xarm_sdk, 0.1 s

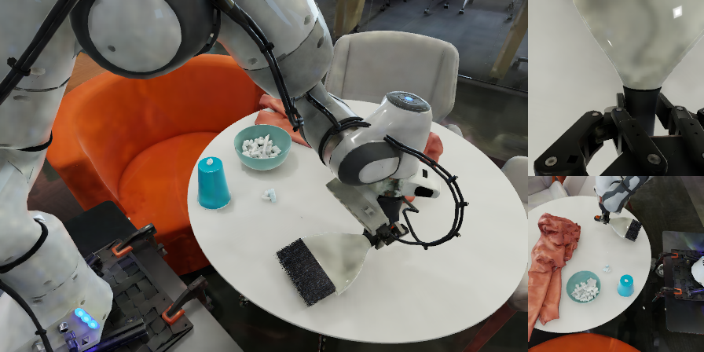R 546 -303 66, 2 -3 -100, 28 96 -2, 36. Camera 28 -496 701, 51 54 -67, 72 -69 -1
arm.set_servo_cartesian([545.6, -302.7, 65.7, -179.0, 1.6, 163.6])
arm.set_gripper_position(350)

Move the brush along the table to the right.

arm.set_servo_cartesian([556.1, -315.7, 64.6, -180.2, -0.1, 149.5])
arm.set_gripper_position(0)
